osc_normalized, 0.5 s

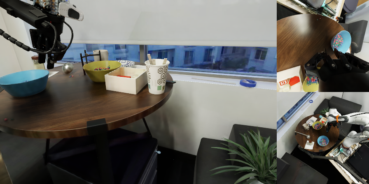R 314 101 130, -20 35 -92, -27 88 39, 39. Camera 152 -488 253, 65 63 -42, 69 -73 -3

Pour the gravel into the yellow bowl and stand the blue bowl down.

[-0.026, 0.134, -0.072, 0.051, -0.034, 0.088, 0.13]
